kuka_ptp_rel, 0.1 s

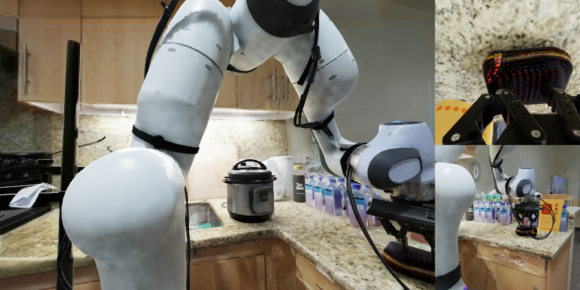R joints -27 20 6 -123 12 161 -25, 610 -225 65, 33 -4 -94, 10 99 0, 46. Camera -77 -273 334, 61 79 3, 79 -61 -2

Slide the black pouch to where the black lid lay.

PTP_REL {A1 -0.17, A2 -0.39, A3 0.03, A4 -0.12, A5 0.02, A6 -0.29, A7 -0.11}
